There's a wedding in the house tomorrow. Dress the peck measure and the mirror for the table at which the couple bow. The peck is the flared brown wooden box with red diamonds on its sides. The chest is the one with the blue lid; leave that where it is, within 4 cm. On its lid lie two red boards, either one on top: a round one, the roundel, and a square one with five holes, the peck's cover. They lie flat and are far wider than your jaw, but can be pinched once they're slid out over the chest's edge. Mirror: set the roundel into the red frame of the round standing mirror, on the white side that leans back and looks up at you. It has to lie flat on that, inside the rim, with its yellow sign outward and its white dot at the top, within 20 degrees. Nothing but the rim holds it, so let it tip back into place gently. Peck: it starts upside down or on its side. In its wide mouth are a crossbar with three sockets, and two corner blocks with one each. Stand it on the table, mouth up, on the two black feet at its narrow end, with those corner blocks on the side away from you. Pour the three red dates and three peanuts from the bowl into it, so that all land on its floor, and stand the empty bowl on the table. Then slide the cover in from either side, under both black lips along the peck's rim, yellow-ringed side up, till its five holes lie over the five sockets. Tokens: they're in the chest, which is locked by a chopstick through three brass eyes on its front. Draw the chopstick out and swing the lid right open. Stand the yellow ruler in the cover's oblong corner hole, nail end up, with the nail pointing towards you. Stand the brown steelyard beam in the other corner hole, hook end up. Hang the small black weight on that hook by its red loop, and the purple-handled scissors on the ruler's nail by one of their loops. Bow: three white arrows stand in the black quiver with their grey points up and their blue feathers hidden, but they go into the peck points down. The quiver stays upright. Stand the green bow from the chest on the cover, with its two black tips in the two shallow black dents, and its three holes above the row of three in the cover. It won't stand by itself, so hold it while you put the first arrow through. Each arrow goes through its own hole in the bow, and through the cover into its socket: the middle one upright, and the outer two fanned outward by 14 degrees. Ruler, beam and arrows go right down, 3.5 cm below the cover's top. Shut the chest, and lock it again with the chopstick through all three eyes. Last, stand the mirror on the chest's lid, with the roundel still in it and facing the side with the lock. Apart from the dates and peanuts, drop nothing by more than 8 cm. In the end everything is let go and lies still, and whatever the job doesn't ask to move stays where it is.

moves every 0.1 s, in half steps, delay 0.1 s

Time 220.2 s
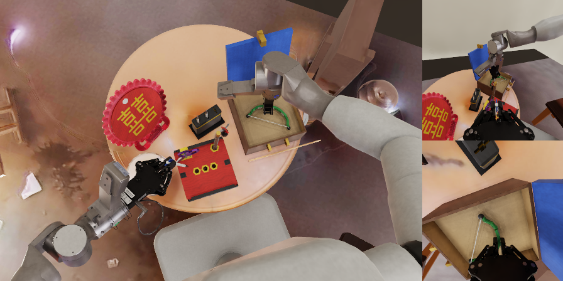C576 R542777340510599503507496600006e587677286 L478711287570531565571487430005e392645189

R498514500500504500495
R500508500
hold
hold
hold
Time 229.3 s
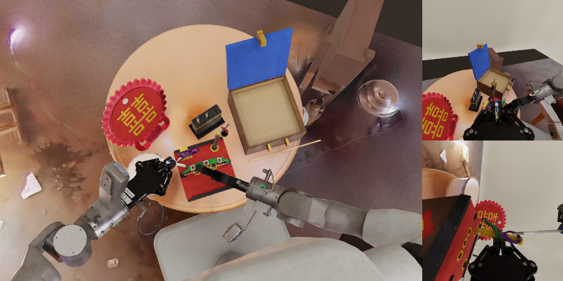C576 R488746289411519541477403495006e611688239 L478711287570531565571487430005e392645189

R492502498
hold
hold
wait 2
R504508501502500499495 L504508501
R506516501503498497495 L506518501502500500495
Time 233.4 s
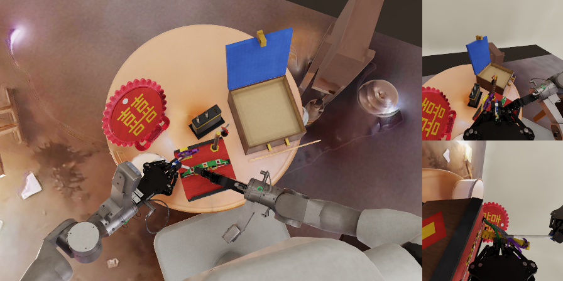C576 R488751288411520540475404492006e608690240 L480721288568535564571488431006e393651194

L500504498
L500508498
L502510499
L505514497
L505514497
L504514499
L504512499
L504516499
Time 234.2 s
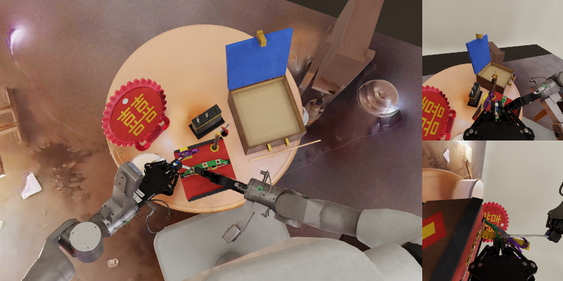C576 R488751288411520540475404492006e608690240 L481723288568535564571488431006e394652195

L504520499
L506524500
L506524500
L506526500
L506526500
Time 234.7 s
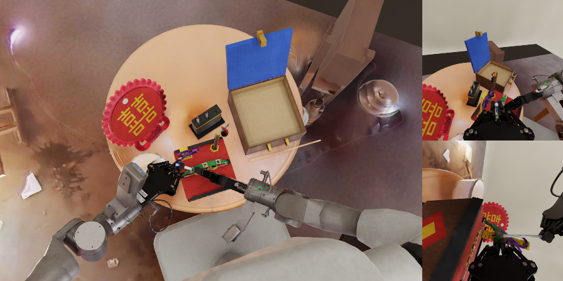C576 R488751288411520540475404492006e608690240 L482727289568535564571488431006e395655196

L504520499
L502516499
L504514499
L504516499
L504516499
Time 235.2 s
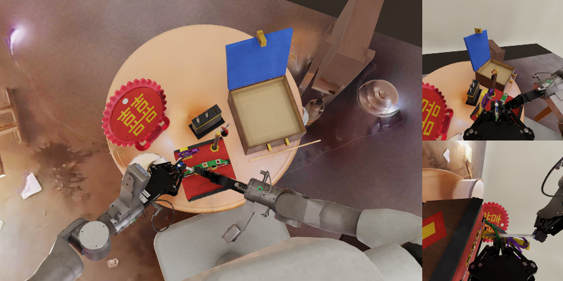C576 R488751288411520540475404492006e608690240 L483731289568535564571488431006e396657198

L504516499
L504516499
L502510499
L500506498
L500504498
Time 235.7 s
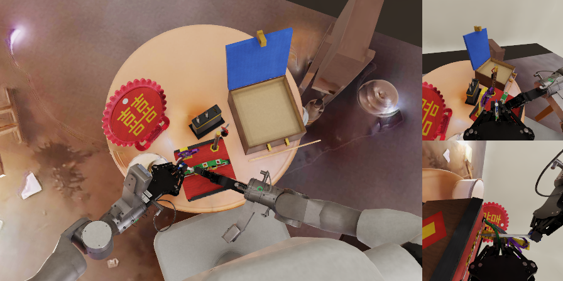C576 R488751288411520540475404492006e608690240 L483733289568535564571488431006e396659199

L500504498
L500504498
L502502499
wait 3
L502500500502500499500
hold
hold
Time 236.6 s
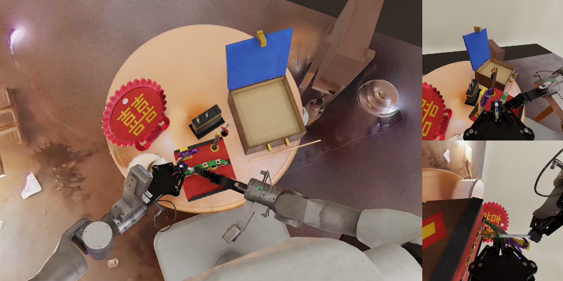C576 R488751288411520540475404492006e608690240 L483733289569534564571488431006e396659199

hold
hold
L500504500
L502508500
L502512500
L502512500
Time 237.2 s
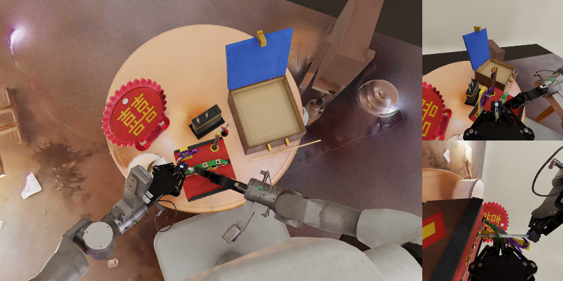C576 R488751288411520540475404492006e608690240 L484734289569534565571488431006e397660200

L502514500
L504514501
L504518501
L504520501
L504518501
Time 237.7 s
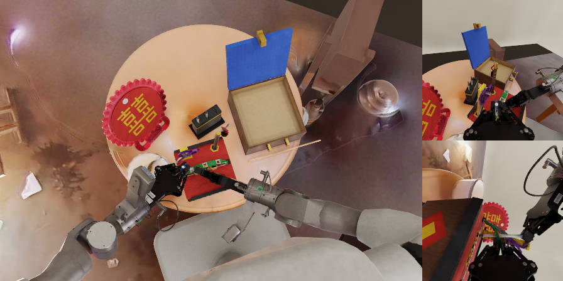C576 R488751288411520540475404492006e608690240 L484738289569534565571488431006e398662201

L502512500
L502510500
L502512500
L504514501
L504516501
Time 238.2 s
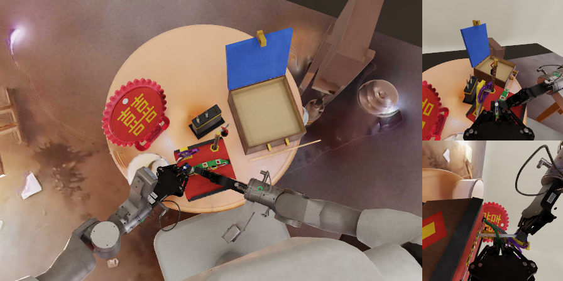C576 R488751288411520540475404492006e608690240 L485741289569534565571488431006e399664202

L502510500
hold
hold
hold
R500500500500500500514 L500500500500500500514
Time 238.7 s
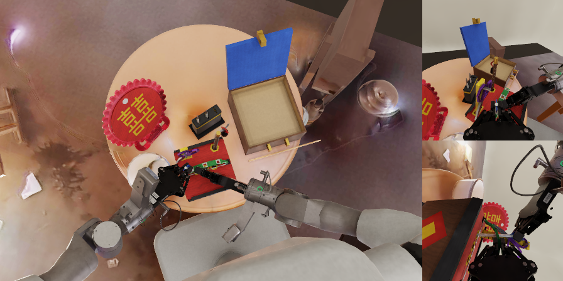C576 R488751288411520540475404492006e608690240 L486742289569534565571488431006e400665203

R500500500500500500514 L500500500500500500513
R500500500500500500511 L500500500500500500509
hold
hold
hold
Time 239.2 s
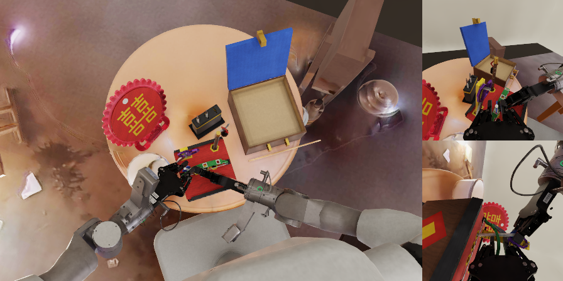C576 R488751288411520540475404492018e609689239 L486742289568534565571488431018e399664202

hold
R518496492 L482490483
R535492484 L461482465
R548492483 L439496472497506505500
R548492483 L432512491495514513500
R532496489 L449510508497508512500
R513500497 L463510534497510514500
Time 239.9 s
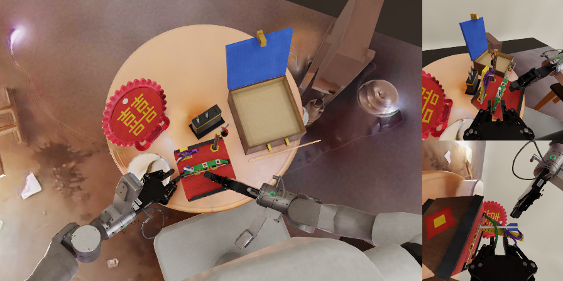C576 R497749284410520540475404492018e615685238 L474742285570539560567490427018e396659200

R503500503 L471518550494518517500
R503500505 L468510560498514516500
R503500505 L486506564500512516500
R503500505 L499510568496516517500
R503500505 L505504578498516516500e520518559
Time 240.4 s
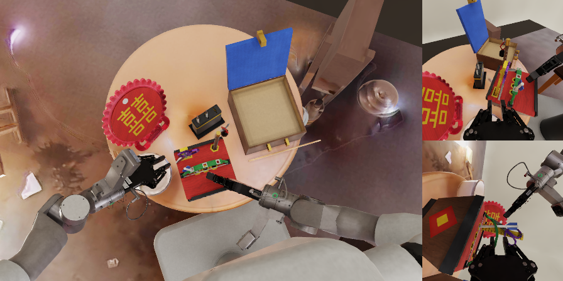C576 R497749284410520540475404492018e615685238 L470747295571551548559494419018e397659207

R501502502 L509508579498514516500e526520560
R501502502 L519514573496514516500
L525512572496516516500
L528516569498516518500
L533524564496516517500
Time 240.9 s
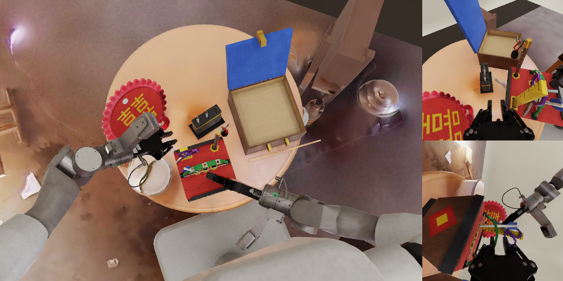C576 R497749284410520540475404492018e615685238 L475752314568564535546499411018e406663225

L534526554496514516500
L521516538497508512500
L517518523498506510500
L518520519498508510500
L521520516498508508500
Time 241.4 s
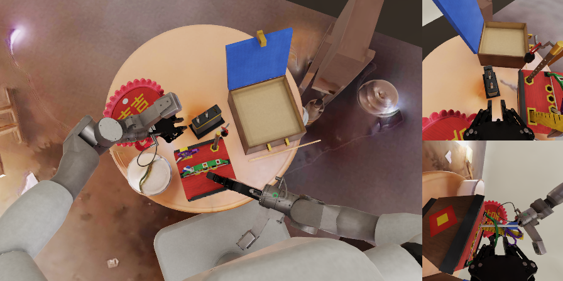C576 R497749284411520540475404492018e615685238 L481758322564572526538500407018e415665238

L516514517499506506500
L511514513499504506500
L510510511499504506500
L508508508
L506506508499502504500
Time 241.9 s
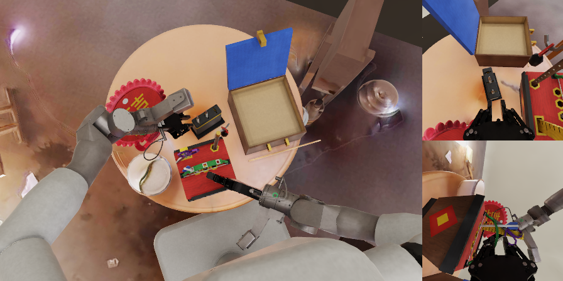C576 R497749284411520540475404492018e615685238 L484761324562575523534500406018e421666244

L506506508499504504500
L507506506
L506504508
L501504502
hold
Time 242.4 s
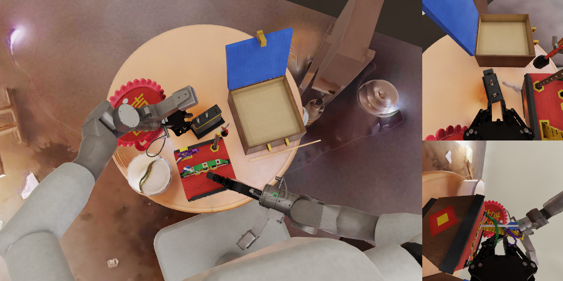C576 R497749284411520540475404492018e615685238 L486762326561576522533501405018e425666246

hold
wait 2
L507508504500502502500
L512516509
L515514508
L511514505
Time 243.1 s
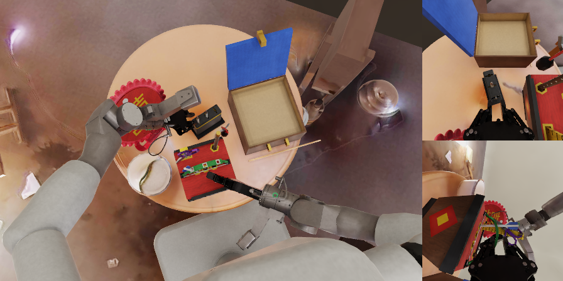C576 R497749284411520540475404492018e615685238 L488764327561577521532501405018e428667247

L509512504
L510512502
L510512502
L510512502
L510512502
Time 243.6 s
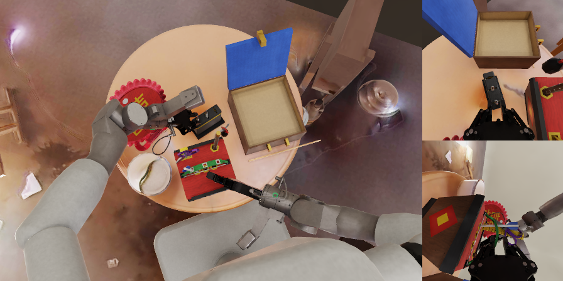C576 R497749284411520540475404492018e615685238 L489767328560577521532501405018e431669249

L506508501
L502502500500500502482
L502500500500500500482
L502498500500500500491
L500498502500500500495
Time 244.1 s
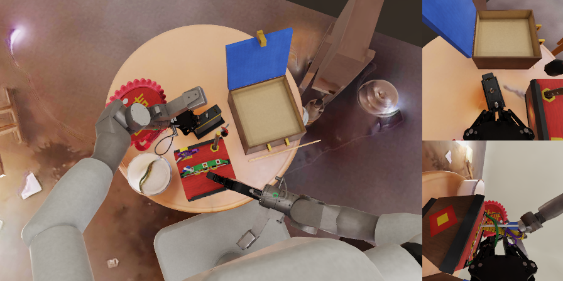C576 R497749284411520540475404492018e616685238 L490769328560577521532501405006e433669249

L501498502500500500495
L501498502500500500495
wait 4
R529490499511498497500 L500476502
R558480498524494496500 L500454500
R557482496522494495500 L500452502
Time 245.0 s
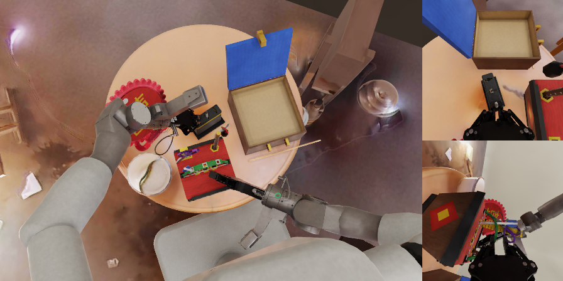C576 R502747285410518540474405484018e618682239 L491765328560578520532500405006e431667249

R557484496525494492500 L499446504
R561474495533492492500 L500436502
R563476497535492490500 L499426504
R554478499535492492500 L499426504
R539478502534494494505 L500426502
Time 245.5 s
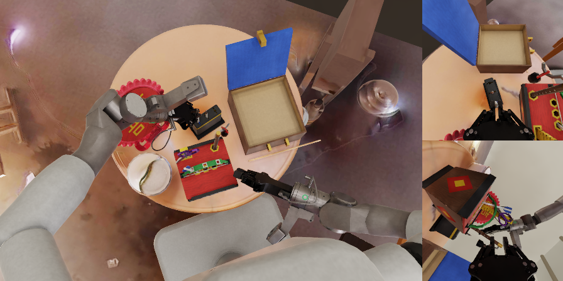C576 R517741285409513540469415456018e627674240 L491750328560578520532500405006e421661247

R532482504535494492505 L500426502500498498495
R518482502533494492505 L492426490493488494495e463484474
R510482502533496494500 L485428480486480490495e457490464
R504486501523498498500 L486444482488482491495
R494486500523498498500 L489446479485480492495
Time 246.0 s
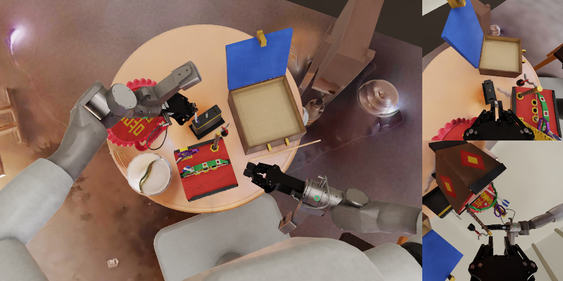C576 R521736286408506540467433434024e629671241 L488734325561576521541491409006e413656242

R484480500530498495500 L490436475482476491495
R485482500521498497500 L492450483489484493495
R474476497523498498500 L498450483487482493495
R460470496532498496500 L501442473480476491495
R468474496520500501500 L502454482487484493495
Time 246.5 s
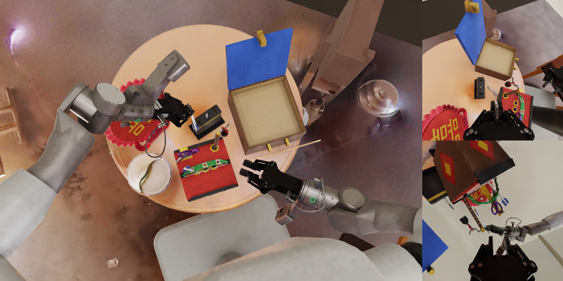C576 R516732287408500539465453419024e628672241 L487721319562576520557474422006e407654237

R488488497 L509458482487484495495
R497498497 L516452471477478492495
L527444466473476491495
R499500496 L532452465473474493495
R499500496 L543472459472478495495
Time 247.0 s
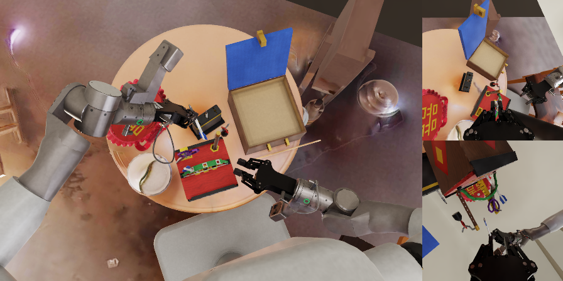C576 R514730287408498540465455418024e627674241 L491710312562576517569456442006e406656234

R499500496 L547486460474482496495e516516510
R499500496 L535494476482490498495e502484515
R499500496 L516510486489494503495
L512520486490494506495
L513524483491496504495e498474516
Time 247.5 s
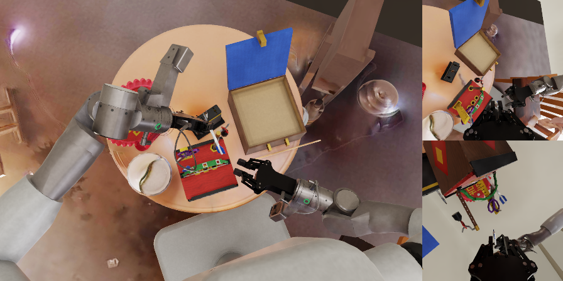C576 R514730286408498540466455418024e627674241 L499710305561578511574447458006e409658236

L514516487491498502495e496464517
L504514491493498504495
L501512496495498505495
L505510495
L505510495498498501495e497474512
